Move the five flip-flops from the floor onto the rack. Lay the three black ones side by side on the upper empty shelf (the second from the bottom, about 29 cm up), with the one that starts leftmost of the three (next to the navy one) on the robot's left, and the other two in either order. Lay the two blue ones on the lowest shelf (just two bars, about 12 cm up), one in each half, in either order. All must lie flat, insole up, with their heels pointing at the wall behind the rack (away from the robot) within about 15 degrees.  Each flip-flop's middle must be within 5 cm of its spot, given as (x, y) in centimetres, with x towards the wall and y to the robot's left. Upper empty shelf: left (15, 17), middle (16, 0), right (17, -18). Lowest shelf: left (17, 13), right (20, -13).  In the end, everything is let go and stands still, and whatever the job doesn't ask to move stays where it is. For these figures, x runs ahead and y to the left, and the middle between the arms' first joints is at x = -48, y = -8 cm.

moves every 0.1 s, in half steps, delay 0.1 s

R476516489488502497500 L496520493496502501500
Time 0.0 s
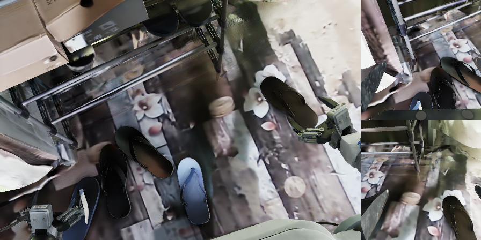C576 R578739317454556569583500555101e634687178 L423742265496558581600500505102e476701129

R452532478479504492500 L494538486491504502500
R438524475481502494500 L493546481491504502500e462468480
R438524475481502494500e539506551 L495546482491506502500e458464479
R438528475479502492500e591466602 L497552476487506500500
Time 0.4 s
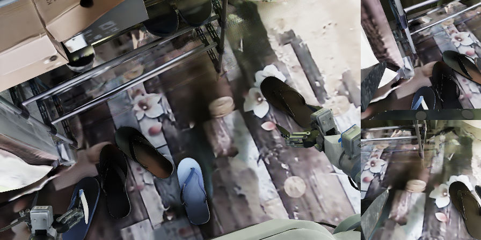C576 R571746313460568562586503551101e637689184 L422748263497562579600502503102e471699127

R439528474479500492500 L494546479489504501500
R443534468478500489500 L493546481491506502500
R440536470478502489500e559492666 L494550479489506501500e464480494
R443530475482500490500 L494548479489504501500e464480494
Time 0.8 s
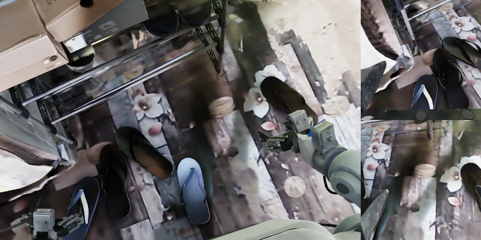C576 R561753308468579551588505547101e652685209 L421757260499567574600503498102e466696126

R443528475482502490500 L496546480491506502500
R439532474479504492500e480562636 L494548479489506501500
R442530478481502492500e467564619 L494548479489504501500
R447532480482502490500 L493546481491506502500
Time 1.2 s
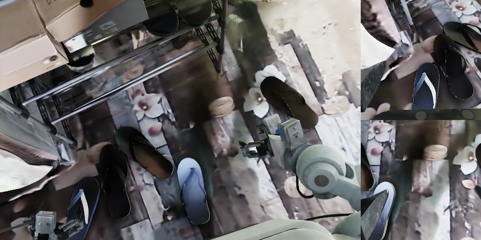C576 R550760302475588539590506543101e652694235 L419766256501572570600504494102e459693125

R442534477482504490500 L492546483491506502500
R438536475482504490500e420588566 L492544483491506502500
R445538475484506491500 L494544484492506500500e467492505
R447542474484506491500 L492544483492506500500e465490506
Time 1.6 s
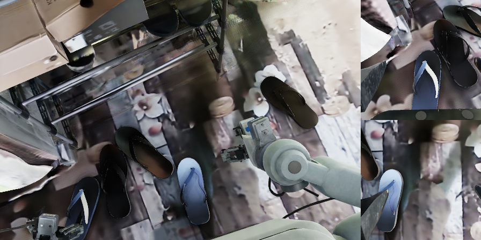C576 R539768296483595527592505539101e639709251 L418775253503576565599505490102e455692126

R450544466483506493500e462468656 L491546481489504501500
R465544477489502488500 L494546479489504501500
R464548473489502488500 L492546483492506500500
R460548467488504490500e438494582 L492544483492506500500
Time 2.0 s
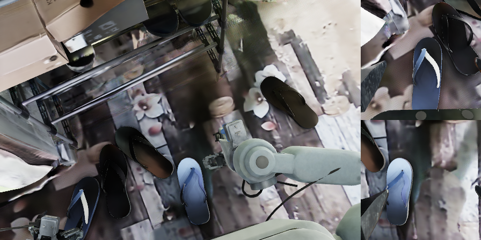C576 R530777289490598517594504534101e628710273 L417783249505580560599504486102e449691127

R465550469492504493500 L491546483491506502500
R469552466493504494500 L492544483491508502500
R470554460492504493500e448518522 L492544483492506500500
R470552460493502494500e450516521 L492544483492506500500
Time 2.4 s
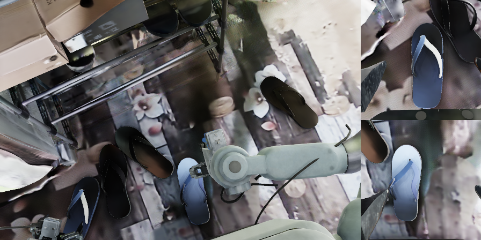C576 R521788280496599509595502530101e616713282 L415793245508584554598504480102e443692130

R473554463497502497500 L493546481492506500500
R475554459497504497500 L492544483492506500500
R480556454497504497500e462520501 L492546483492506500500
R483556453e463516504 L492544483491508502500
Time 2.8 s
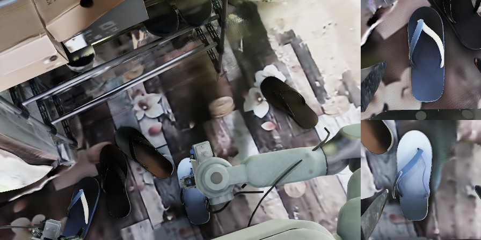C576 R517797274497600507596501528101e608717283 L414801242510587549597503476102e439693132

R486552462499500498500 L492542483492506500500
R491534474 L495526490494504498500
R492528477500502500500 L494522492496504501500
R492528477e481502509 L496522493
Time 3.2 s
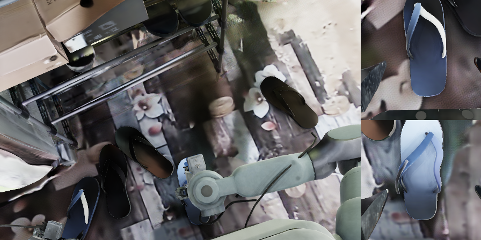C576 R514806267498600507596500527101e603720282 L412808239512589544596501472102e436694135

R494528471e477500514 L498522493496502499500
R496522486 L496518493
R495516490 L495512496498502501500
R495512490502502501500 L497512495
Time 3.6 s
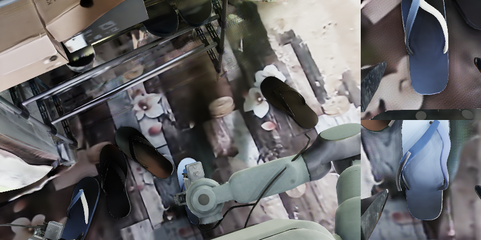C576 R513811263498600507596500527101e600720283 L412811238512590542596501471102e434695137

R496512486e483496514 L498508499498502499500
R496512486e482492520 L497508497
R495510496 L496508499498502501500
R495510494 L499510498
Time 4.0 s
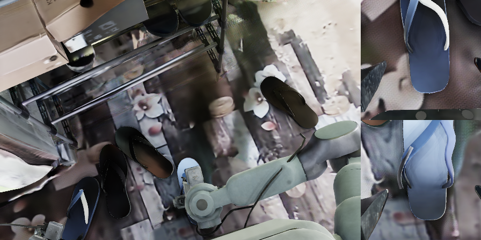C576 R512813261498600508597500526101e598720285 L411813237513590541595500470102e434695137

R496506493 L498506499
R498504493e488494511 L499504498
R499502496e490494512
R497500503
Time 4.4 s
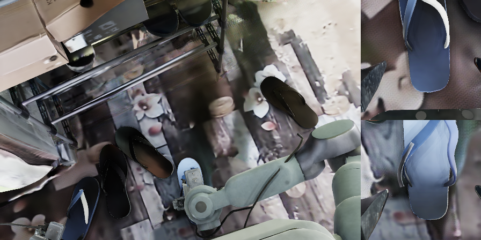C576 R512814260498600508597500526101e596720285 L411814237513591540595500469102e433696138

R497498503
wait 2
R500516485496500499500 L500514500487500502500
R505534470492502498500 L501526498473500507500
R511546464490502497500 L502528507470500510500
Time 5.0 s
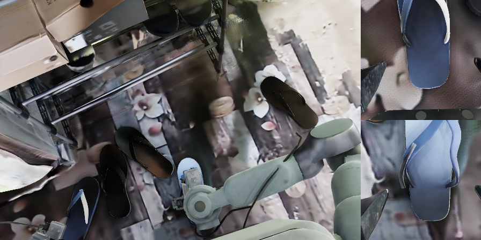C576 R511817258498600506597500525101e595720285 L411817235510595530595499470102e431698141

R513548462493502496500 L506526508470500510500
R511550470495502496500 L507532506471500508500
R507550475494502498500e488510490 L503536505480504504500
R510532488e491500502 L501522502484500506500
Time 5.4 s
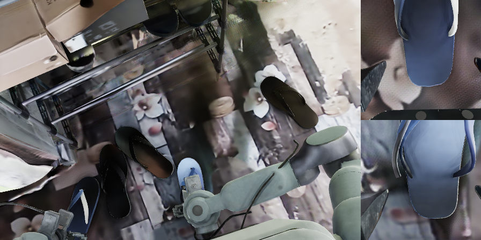C576 R512825253499600501597500524101e594723282 L412823236505599513595499470102e424701150

R507514496 L499510498488496505500e348388599
R502512501 L501516498488496507500e342390611
R501518498 L485526475481498509500e379416604
R502518499 L482534457481500509500e437460571
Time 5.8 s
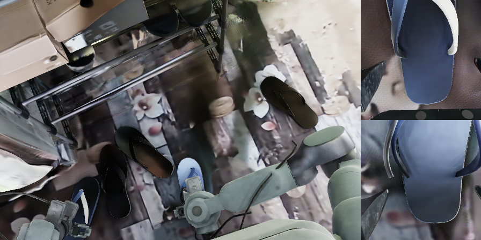C576 R513829252500600501597500524101e593723282 L414826240504599509596499471102e410695161

R504516495 L489528480490502505500
R504512495 L502518499
R504510495 L501514498496498501500
R504510495 L501514498e491502524
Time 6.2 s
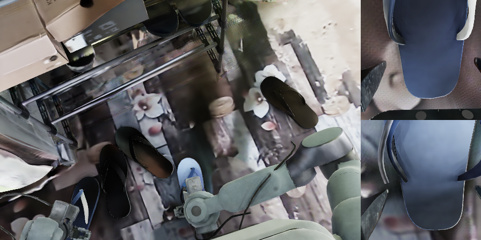C576 R513832252500600501597500523101e593724281 L412831236501600502596500471102e403692170

R504510495 L498512499
R504510495e493498504 L498512499498500501500
R502508494e492498506 L502512501
R502504501 L502506501
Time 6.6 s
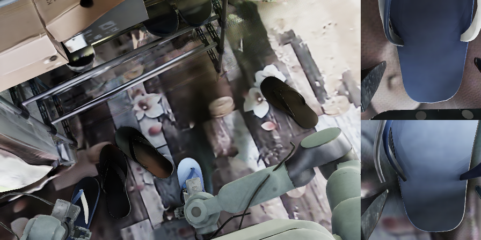C576 R514833251500600500597500524101e592724281 L412834236500600501596500471102e402692173

Le495496511
Le495496511
hold
hold
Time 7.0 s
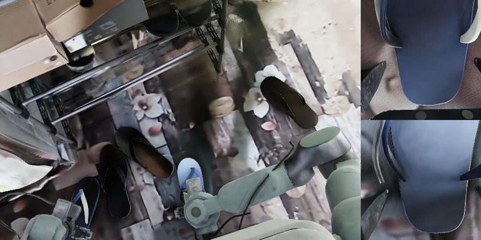C576 R514834251500600501597500524101e592724282 L412834235500600500596500471102e402692175

hold
R500504500498500499460 L500500500498500499460
R500506500498500499460 L500500500498500499460
R499504502501500498460 L500500500500500500460
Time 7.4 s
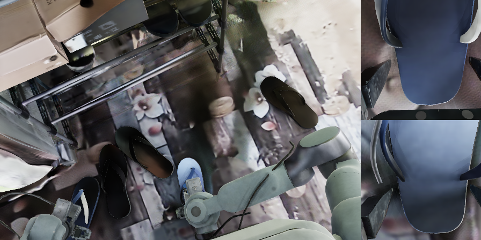C576 R514834251500600500597500524083e592724282 L412834236500600500596500471082e402692175

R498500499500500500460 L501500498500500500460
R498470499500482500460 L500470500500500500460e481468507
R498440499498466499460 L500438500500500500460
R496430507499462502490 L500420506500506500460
